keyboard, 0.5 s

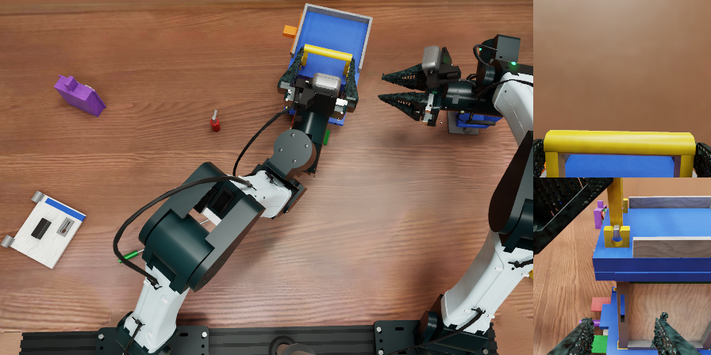R 221 717 418, -95 20 24, 25 0 97, 33. L 100 649 433, 25 -30 92, 97 0 -26, 79. Camera 899, 0 95 33, 100 0 0

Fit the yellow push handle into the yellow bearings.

L> d2 f9 k2 j1 x1
